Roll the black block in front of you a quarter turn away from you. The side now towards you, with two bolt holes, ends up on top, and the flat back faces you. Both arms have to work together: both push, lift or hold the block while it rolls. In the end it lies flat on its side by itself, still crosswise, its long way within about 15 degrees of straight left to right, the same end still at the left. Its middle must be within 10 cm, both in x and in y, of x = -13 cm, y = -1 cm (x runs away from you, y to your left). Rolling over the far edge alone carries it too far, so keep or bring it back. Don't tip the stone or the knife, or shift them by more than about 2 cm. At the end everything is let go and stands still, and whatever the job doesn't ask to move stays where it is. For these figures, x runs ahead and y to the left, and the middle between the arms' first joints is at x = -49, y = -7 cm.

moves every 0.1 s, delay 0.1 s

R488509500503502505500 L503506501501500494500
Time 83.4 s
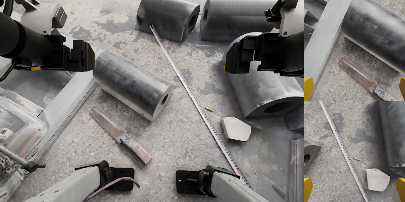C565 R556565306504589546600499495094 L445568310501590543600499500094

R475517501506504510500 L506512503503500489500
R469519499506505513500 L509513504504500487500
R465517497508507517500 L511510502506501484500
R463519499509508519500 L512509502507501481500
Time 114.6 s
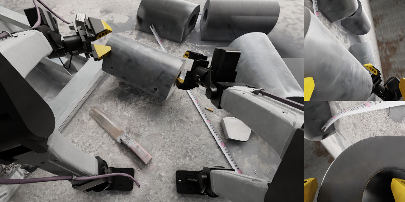C565 R525608340455546577482580442082 L460585354586523546533407485094

R482488485528482477500 L502515508499500503500
R481489484528482476500 L502515508499500503500
R479489485528482475500 L502515508499500503500
R478490484528483474500 L502515508499500503500
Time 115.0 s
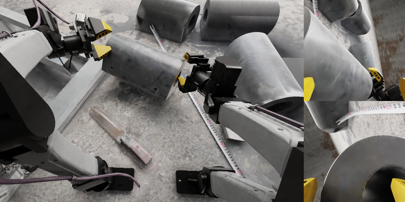C565 R525606338458535583492590458082 L460585354586523546533407485094

R477492484528483473500 L502515508499500503500
R477493483527484473500 L502515508499500503500
R478494484527484472500 L502515508499500503500
R477498485525485472500 L502515508499500503500
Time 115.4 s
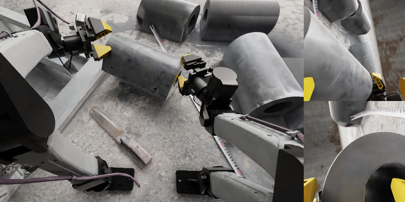C565 R523603335459521589506598480082 L460585354586523546533407485094

R476503486523486472500 L502515508499500503500
R477506487519487475500 L502515508499500503500
R477504488519487474500 L502515508499500503500
R477501489520488474500 L502515508499500503500
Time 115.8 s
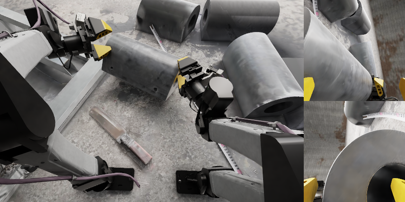C565 R521602334458511590518598496082 L460585354586523546533407485094

R477500489519488475500 L502515508499500503500
R480503490514489478500 L502515508499500503500
R482503490510490480500 L502515508499500503500
R482501490509490482500 L502515508499500503500
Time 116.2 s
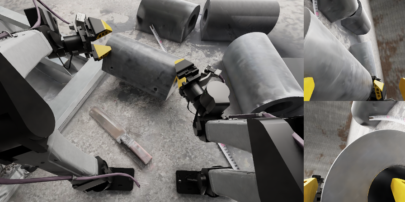C565 R520602334458507590525597504082 L460585354586523546533407485094

R482500490509490483500 L502515508499500503500
R482500490509489484500 L502515508499500503500
R485499492509490485500 L502515508499500503500
R488498494508492487500 L502515508499500503500
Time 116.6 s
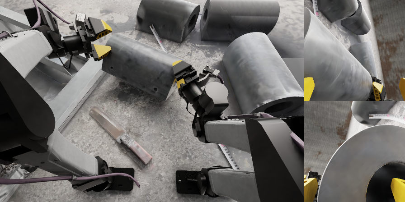C565 R518602333455507589529595508082 L460585354586523546533407485094

R491500495506494488500 L502515508499500503500
R494500497505496490500 L502515508499500503500
R497500498505498492500 L502515508499500503500
R499500499504499494500 L502515508499500503500
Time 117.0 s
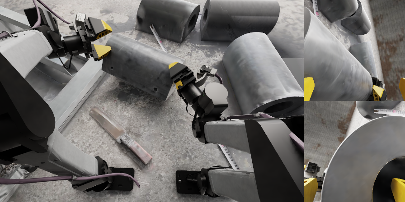C565 R515602331451506587535593513082 L460585354586523546533407485094

R500500500502500496500 L502515508499500503500
L502515508499500503500
L502515508499500503500
L502515508499500503500
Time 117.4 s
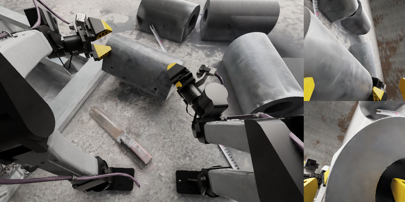C565 R515602331450506587538591516082 L460585354586523546533407485094

L502515508499500503500
L502515508499500503500
L502515508499500503500
L502515508499500503500
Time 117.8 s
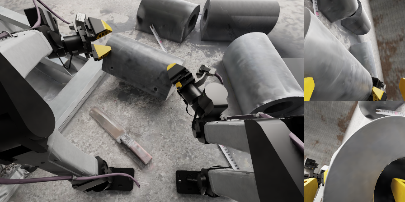C565 R515602331450506587539591515082 L460585354586523546533407485094

L502515508499500503500
R501498504500500502492 L502515508499500503500
R500497506500500502492 L502515508499500503500
R500496507500499502484 L501515508499500503500
R500494509500500502484 L502515508499500503500
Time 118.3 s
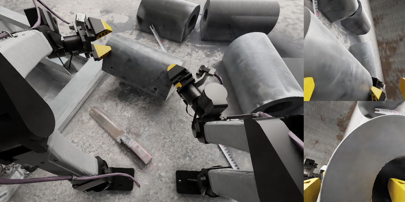C565 R515603331450507587538591514069 L460585354586523546533407485094

R500492510501499502484 L502515508499500503500
R502496508500500502484 L502515508499500503500
R502497507500500502484 L502515508499500503500
R501499506498501504484 L501515508498500503500
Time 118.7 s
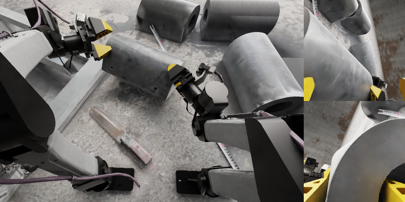C565 R515601332449506586540590518057 L460585354586524546534407485094

R501499506498501504492 L501515507498500502500
R501499506498501504492 L501515508
R501499506498501504492 L501515508498500502500
R501499506498501504490 L501515507498500502500
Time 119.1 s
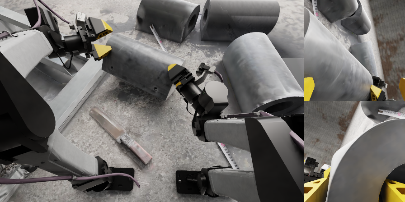C565 R515601332449506586540590518056 L460585354586524546534407484094

R501499506498501504490 L501515507498500502500
R501499506498501504490 L501515508498500502500
R501499506498501504490 L501515508498500502500
R501499506498501504490 L501515507498500502500
R501499506498501504490 L501515507498500502500
R501499506498501504490 L501515508498500502500
R501499506498501504490 L501515508498500502500
R501499506498501504490 L501515508498500502500
R504499508497502504490 L501516507496500503500
R508498511496503503490 L502516506495501503500
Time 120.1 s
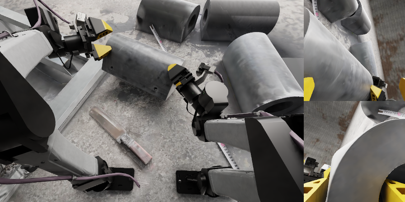C565 R515601332449506586540590518056 L460585354586524546534407485094

R509498513493502505490 L504513511496502503500
R508497515492501506490 L505511515498502503500
R507497514492501506490 L504508517499502502500
R507498512492500506490 L504507518499503502500
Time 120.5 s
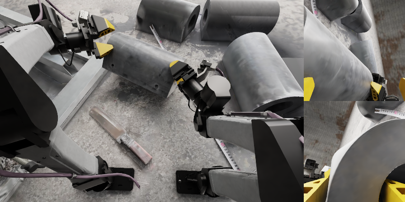C565 R517601336449510585536593510056 L462585356587525543535408484094

R506499510493500505490 L502504517
R505499508494500504490 L499501516501502501500
R505500506496500504490 L494498515503500500500
R505500505496500503490 L490495515504499499500
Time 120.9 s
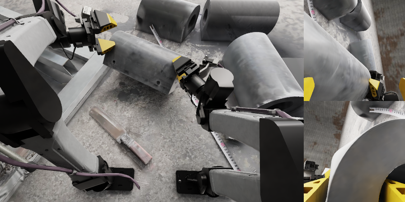C565 R518601338448514584532595504056 L464584359588525540533407485094

R505500506496500503490 L486494517503498498500
R505500506495500504490 L482493520504497498500
R505500506494500504490 L479493522504496498500
R505500506494499504490 L478493523505495499500
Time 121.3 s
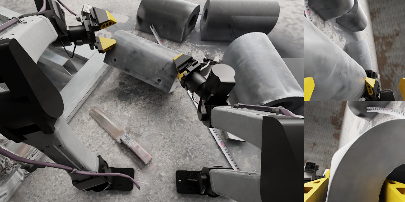C565 R519601340448517584529596499056 L464583361590521539528405485094

R506500505494499504490 L476494525504494499500
R505500504494499504490 L474495525503493499500
R505500503495499504490 L474497526503493499500
R505500503495498504490 L474499526503492498500
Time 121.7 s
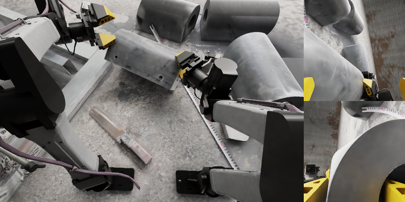C565 R521602343447521582526596492056 L462582366590516540525404484094

R505500502495498504490 L474502527502491498500
R505500502495498504490 L477507524498491497500
R505500501495497504490 L481510519495493495500
R505500500495497504490 L484509518496494495500
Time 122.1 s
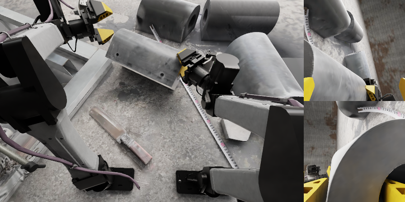C565 R522603345447524581522596486056 L459583374588513546525405480094

R504500499495497504490 L486508517497494495500
R504500498496497504490 L488508516497495495500
R503499497496497504490 L490510516496495495500
R503499497496496504490 L491511516497495495500
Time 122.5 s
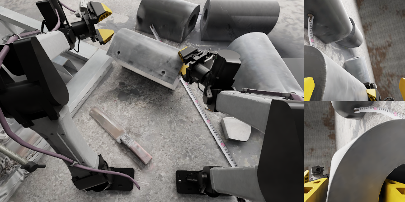C565 R523603347446527580520596481056 L458586379587510549521404481094

R503499496496496504490 L493511516498495496500
R503499496497496504490 L496511515497496496500
R503499495497496503490 L496511515498496496500
R503499494497495503490 L496510516500496497500
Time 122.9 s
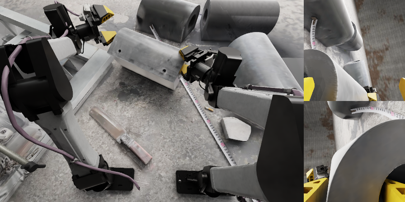C565 R524604349445529579517596477056 L459591383586507550518403482094

R503498494497495503490 L495511516499495497500
R502497494498495503490 L495510516500495497500
R502497493498495503490 L495508516501495498500
R502497493499494502490 L495508516501495498500
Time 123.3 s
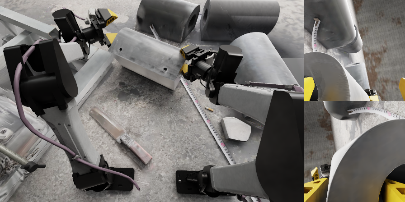C565 R525605350445531578515595473056 L461596386586505552515402485094

R501497493499494502490 L496507516502495498500
R501496492500494502490 L496504517503496498500
R501496492500494502490 L495502516503496499500
R501496491500493502490 L494499516504496499500
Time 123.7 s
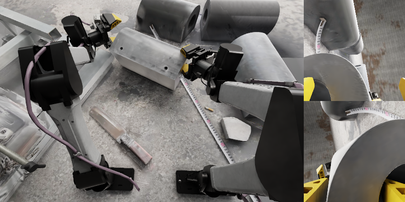C565 R525605351445532577513594470056 L463603388585504552512401489094

R500496491500493502490 L493493515507496500500
R500495490501493501490 L491488514507496501500
R500495490502493501490 L491489513506496501500
R499495490502493501490 L491489513507496501500
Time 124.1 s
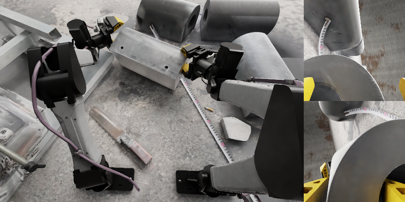C565 R526606351444533576512594468056 L464605390584503554511401489094

R500496489501493501490 L492492514507496500500
R500496489501493501490 L493493514507496500500
R499495489502493501490 L491491512506497500500
R499494489502493501490 L490488511506497501500
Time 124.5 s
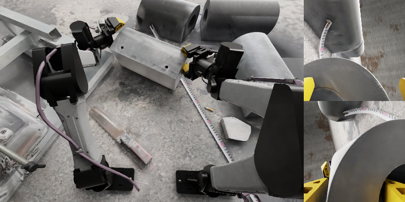C565 R526606352444534576512594467056 L465607391584502554510401489094

R499495489502493501490 L489484510507497502500
R499495489502493501490 L489484509507497502500
R499495489502493501490 L489484509507497502500
R499495488502493501490 L489484509508497502500
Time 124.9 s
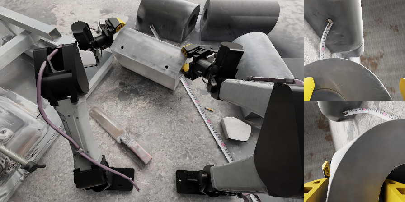C565 R526606352444534576512594467056 L465606392584502554510401488094

R499495489502493501490 L490487507506497502500
R499495489502493501490 L493494504504498501500
R499495488502493501490 L494498502
R499495488502493501490 L495499501
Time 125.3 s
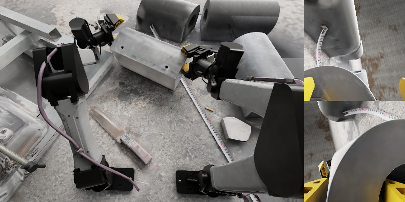C565 R526606352444534576512594467056 L465603394583500556511402484094

R499495488502493501490 L495500501
R499495488502493501490 L495501501
R499495488502493501490 L497500500
R499495488502493501490
